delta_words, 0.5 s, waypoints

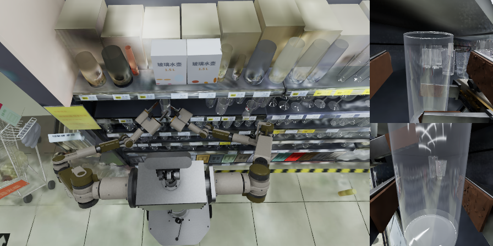R -124 1161 695, -83 -17 54, 55 0 84, 61. L -147 1094 667, 66 -24 71, 73 0 -68, 84. Camera 1230, 0 89 46, 100 0 0

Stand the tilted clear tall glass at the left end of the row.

R close 41 L right 21 up 1 away 23 tipaway 0
